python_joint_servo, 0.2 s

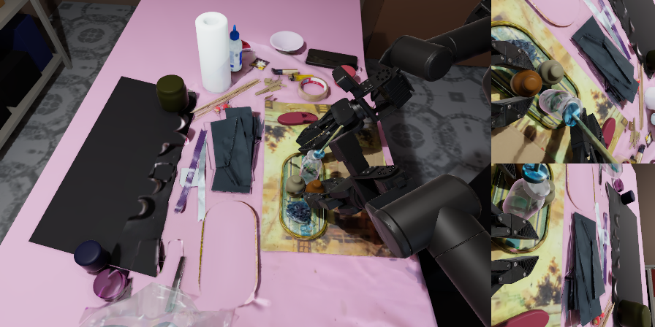R joints 35 -22 19 -129 -25 32 -18, 308 -114 47, 71 25 -66, 21 -97 -14, 28. L joints 0 42 -47 -131 40 55 22, 275 27 44, 44 -44 -78, -71 -70 0, 44. Camera 392 444 723, 7 -58 -81, -99 -12 0
right.servo_j([0.605, -0.393, 0.327, -2.249, -0.437, 0.553, -0.322])
right.gripper.move(0.028)
left.servo_j([0.005, 0.740, -0.825, -2.293, 0.698, 0.960, 0.384])
left.gripper.move(0.044)

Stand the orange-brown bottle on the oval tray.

right.gripper.move(0.027)
left.servo_j([0.002, 0.735, -0.823, -2.294, 0.703, 0.976, 0.389])
left.gripper.move(0.057)
